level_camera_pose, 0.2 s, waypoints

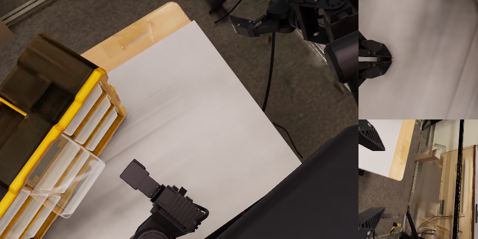R 142 773 474, -63 59 51, 65 2 76, 108. L -26 954 26, -8 99 7, 62 -1 78, 11. Camera 969, 0 97 24, 100 0 0
R536693369437559551565502576108 L494739257492599507562499578011

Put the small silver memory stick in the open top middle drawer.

L494738256492599507562500578000
